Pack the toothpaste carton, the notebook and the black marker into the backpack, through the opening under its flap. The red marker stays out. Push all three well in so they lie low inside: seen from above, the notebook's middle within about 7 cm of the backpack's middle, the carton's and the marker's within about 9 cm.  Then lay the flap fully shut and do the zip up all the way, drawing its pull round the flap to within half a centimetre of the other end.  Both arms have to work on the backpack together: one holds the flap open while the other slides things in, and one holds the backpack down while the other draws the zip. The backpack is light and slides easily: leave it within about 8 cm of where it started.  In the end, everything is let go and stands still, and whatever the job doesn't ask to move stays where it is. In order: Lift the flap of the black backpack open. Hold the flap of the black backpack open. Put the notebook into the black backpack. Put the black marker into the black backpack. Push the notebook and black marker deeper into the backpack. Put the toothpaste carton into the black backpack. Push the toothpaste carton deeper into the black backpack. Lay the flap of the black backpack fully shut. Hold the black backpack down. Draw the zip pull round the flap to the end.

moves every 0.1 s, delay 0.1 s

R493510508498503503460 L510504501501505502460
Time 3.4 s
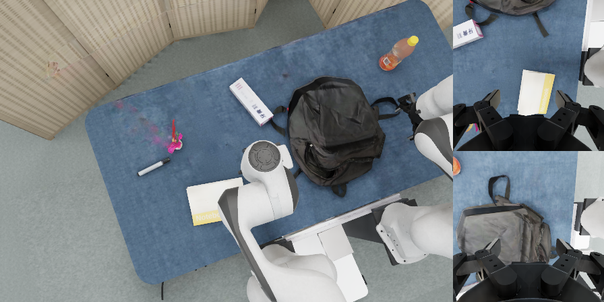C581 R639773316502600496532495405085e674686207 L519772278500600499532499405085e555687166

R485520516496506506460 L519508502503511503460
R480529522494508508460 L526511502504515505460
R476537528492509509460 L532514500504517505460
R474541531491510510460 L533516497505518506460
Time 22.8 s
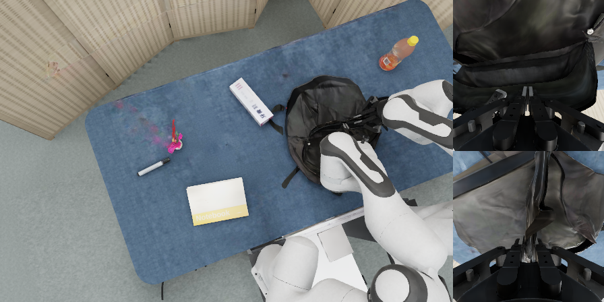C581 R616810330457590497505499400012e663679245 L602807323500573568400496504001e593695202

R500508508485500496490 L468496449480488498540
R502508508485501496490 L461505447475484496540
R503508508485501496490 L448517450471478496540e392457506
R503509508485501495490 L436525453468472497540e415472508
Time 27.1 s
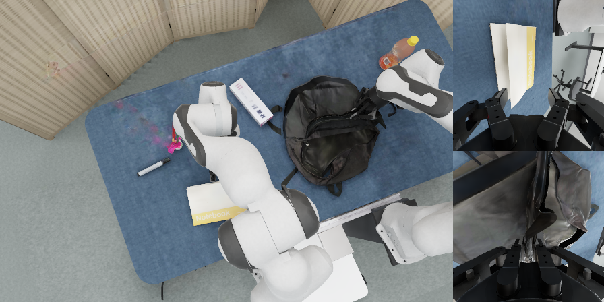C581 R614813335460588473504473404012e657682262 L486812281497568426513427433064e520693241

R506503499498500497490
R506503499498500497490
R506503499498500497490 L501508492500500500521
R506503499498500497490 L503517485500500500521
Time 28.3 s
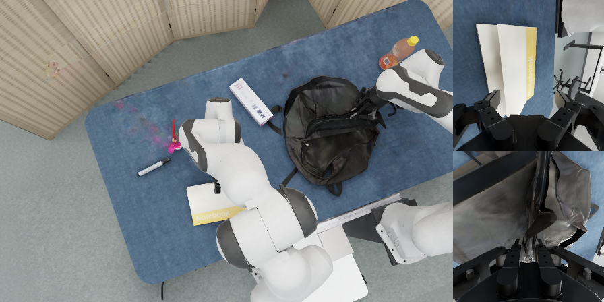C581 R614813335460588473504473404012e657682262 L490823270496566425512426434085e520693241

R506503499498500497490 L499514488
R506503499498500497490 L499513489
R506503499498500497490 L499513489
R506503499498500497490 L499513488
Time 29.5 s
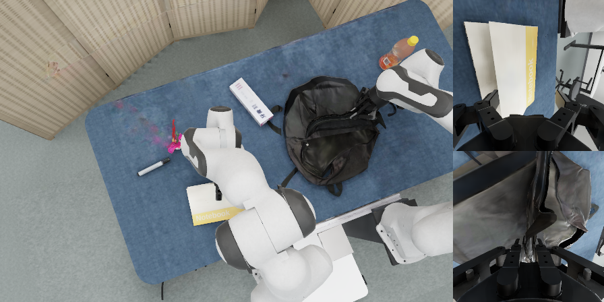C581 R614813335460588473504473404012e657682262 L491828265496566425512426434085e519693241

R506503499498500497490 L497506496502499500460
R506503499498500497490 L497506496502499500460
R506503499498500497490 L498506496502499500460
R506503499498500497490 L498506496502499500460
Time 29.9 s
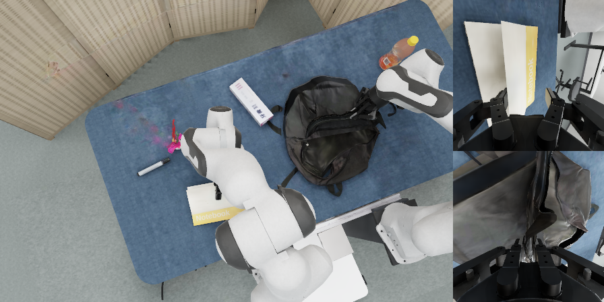C581 R614813335460588473504473404012e657682262 L490828265496566425512426434042e519693241

R506503499498500497490 L498505496502499500460
R506503499498500497490 L498504497501499500472
R506503499498500497490 L499503497501500500486
R506503499498500497490 L499503498501500500495
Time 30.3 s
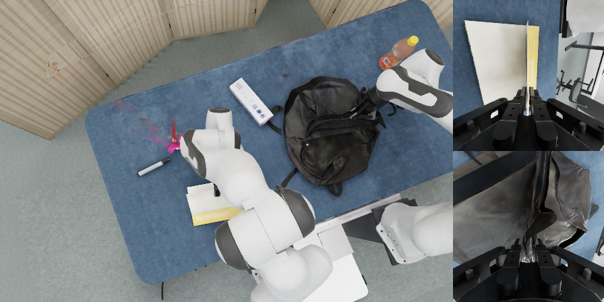C581 R614813335460588473504473404012e657682262 L490828265496567426512426433005e519693241

R506503499498500497490 L499503498501500500495
R506503499498500497490 L499503498501500500495
R506503499498500497490 L499503498
R506503499498500497490 L499503498
R506503499498500497490 L499503498
R506503499498500497490 L499503498
R506503499498500497490 L499503498
R506503499498500497490 L499503497
R506503499498500497490 L499503497
R506503499498500497490 L499503497
R506503499498500497490 L499503497
R506503499498500497490 L499503497
R506503499498500497490 L499503497
R506503499498500497490 L499503497
R506503499498500497490 L499484497
R506503499498500497490 L499465497
R506503499498500497490 L499447497
R506503499498500497490 L501431497
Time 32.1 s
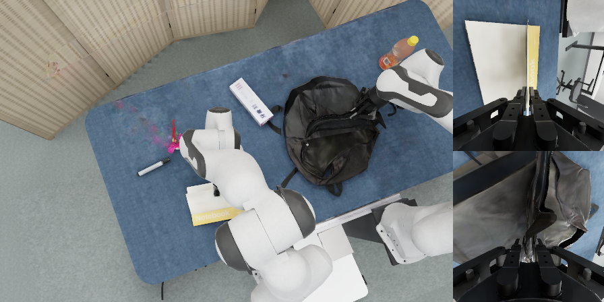C581 R614813335460588473504473404012e657682262 L489826265496567426513427433005e521692238

R506503499498500497490 L507424499501503499495
R506503499498500497490 L514424501501505498495
R506503499498500497490 L527432505501511497495
R506503499498500497490 L537440507500515496495
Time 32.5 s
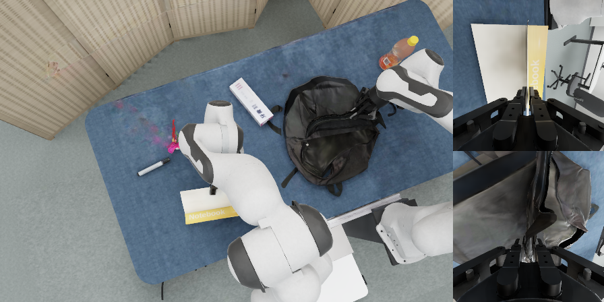C581 R614813335460588473504473404012e657682262 L487807266489567426511427432005e528686230

R506503499498500497490 L548450510499523496495
R506503499498500497490 L555457513499529496495
R506503499498500497490 L560462514499535496495
R506503499498500497490 L560465514498540498495
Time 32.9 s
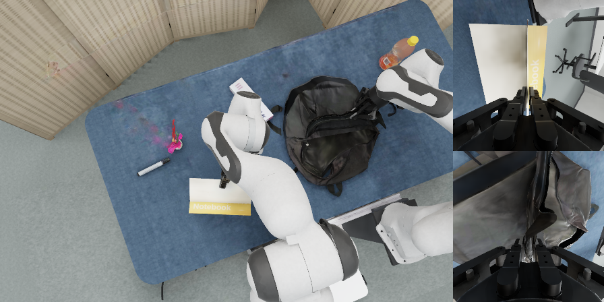C581 R614813335460588473504473404012e657682262 L500796273472568432491428432005e538682222

R506503499498500497490 L558466512498542499495
R506503499498500497490 L555467512498544500495
R506503499498500497490 L552470511499544500495
R506503499498500497490 L550472511499544500495
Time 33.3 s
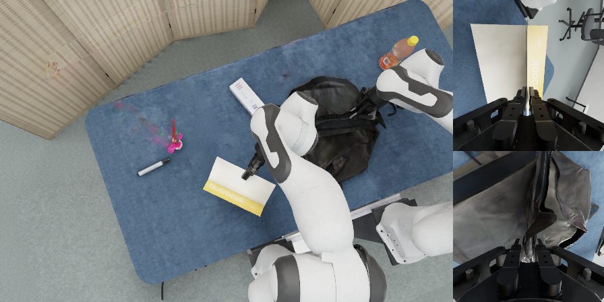C581 R614813335460588473504473404012e657682262 L518790279447567448463427443005e549680213

R506503499498500497490 L549474510500544501495
R506503499498500497490 L549475509500544501495
R506503499498500497490 L550478507500544501495
R506503499498500497490 L550479505500544502495
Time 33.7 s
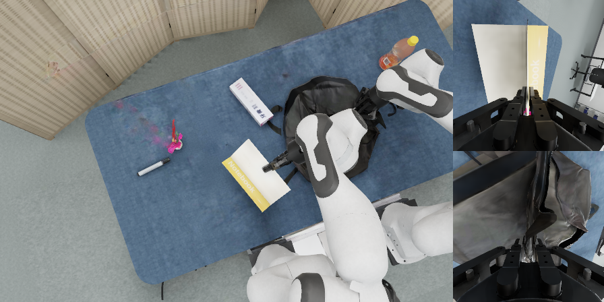C581 R614813335460588473504473404012e657682262 L535786285431568476441428464005e556679200

R506503499498500497490 L550481504500544502495
R506503499498500497490 L549483503500544502495
R506503499498500497490 L549485501500544502495
R506503499498500497490 L549487500501543503495
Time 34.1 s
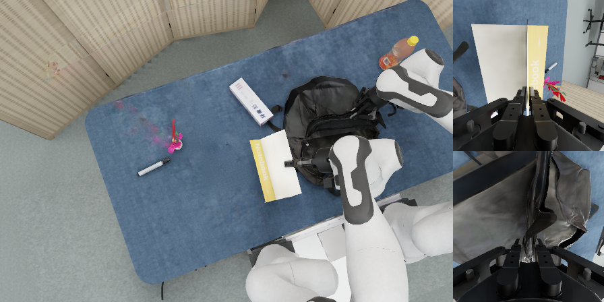C581 R614813335460588473504473404012e657682262 L552784288428569508431428493005e557681187

R506503499498500497490 L549489499501543503495
R506503499498500497490 L550491498502543503495
R506503499498500497490 L550493497502543503495
R506503499498500497490 L550494497502543503495e475513459
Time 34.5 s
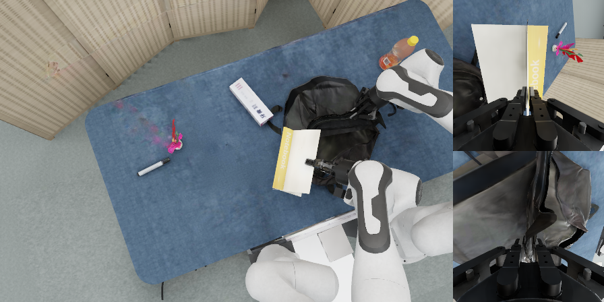C581 R614813335460588473504473404012e657682262 L570785289439569539434428523005e554683176

R506503499498500497490 L551496496502543503495e474512465
R506503499498500497490 L551498496502543502495
R506503499498500497490 L551500495502543502495
R506503499498500497490 L551500496502542502495
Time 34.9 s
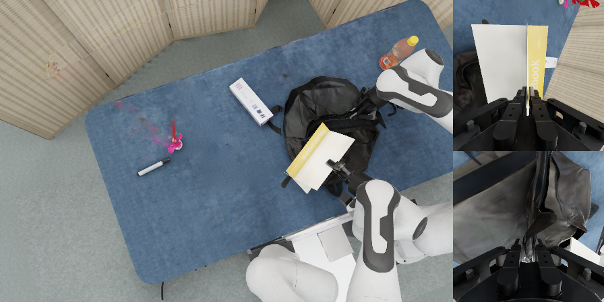C581 R614813335460588473504473404012e657682262 L588788288462568563452428549005e550685170

R506503499498500497490 L548502496502540502495
R506503499498500497490 L546503497503537502495
R506503499498500497490 L539507498503532502495
R506503499498500497490 L533512501503526501495e528499510
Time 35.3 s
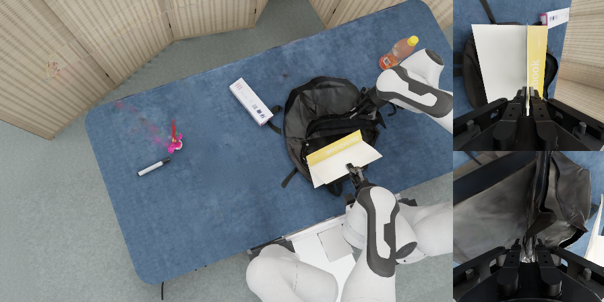C581 R614813335460588473504473404012e657682262 L603793285491568573477427565005e551685169

R506503499498500497490 L524520502503518501495e535497519
R506503499498500497490 L520527503502512500495
R506503499498500497490 L518531506501506500495
R506503499498500497490 L519534508
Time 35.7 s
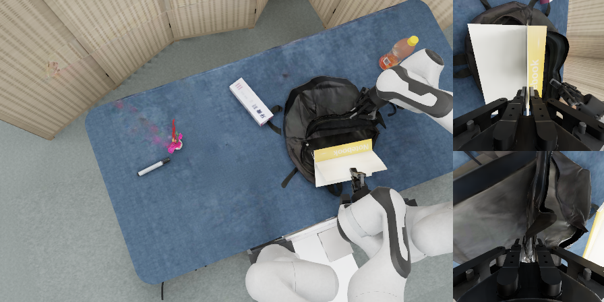C581 R614813335460588473504473404012e657682262 L606802282503566575490425566005e559685173

R506503499498500497490 L518532513
R506503499498500497490 L517531517
R506503499498500497490 L516528522502499498495
R506503499498500497490 L514525525503499498495
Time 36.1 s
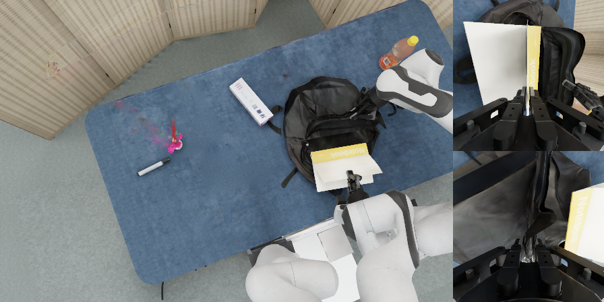C581 R614813335460588473504473404012e657682262 L606812283503566575492425566005e562682187

R506503499498500497490 L513522527503499497495
R506503499498500497490 L512520527503499497495
R506503499498500497490 L511517528504498498495
R506503499498500497490 L510514528504498498495
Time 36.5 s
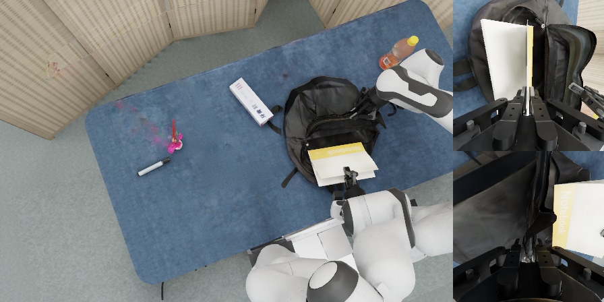C581 R614813335460588473504473404012e657682262 L606819287503564577492424564005e561680205

R506503499498500497490 L511511529504499498495
R506503499498500497490 L510509529503499498495
R506503499498500497490 L508507531503499498495
R506503499498500497490 L506505533502499498495
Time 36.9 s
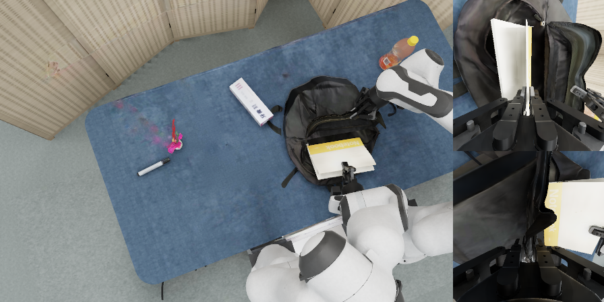C581 R614813335460588473504473404012e657682262 L607822292503562578491422562005e558681218

R506503499498500497490 L504504535
R506503499498500497490 L503503536
R506503499498500497490 L502502537
R506503499498500497490 L502502538
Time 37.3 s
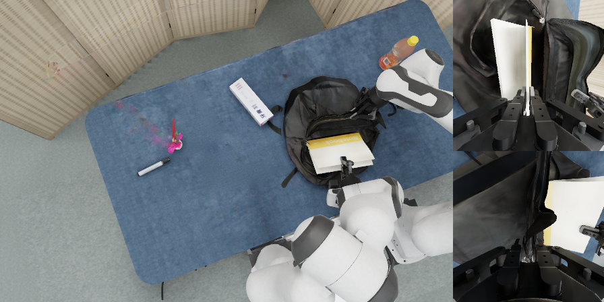C581 R614813335460588473504473404012e657682262 L606824298504563578490423563005e556683226

R506503499498500497490 L503502534
R506503499498500497490 L503502531
R506503499498500497490 L504501522503499501495
R506503499498500497490 L506499515503499501495
